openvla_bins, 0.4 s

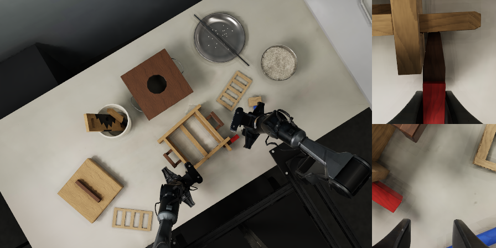R 214 6 1254, -20 3 98, 32 -94 9, 33. L -18 219 1282, 10 4 99, 62 78 -9, 16. Camera 1331, 0 -10 -100

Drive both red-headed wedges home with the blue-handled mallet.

136 117 130 126 127 185 86 128 128 128 128 128 128 0
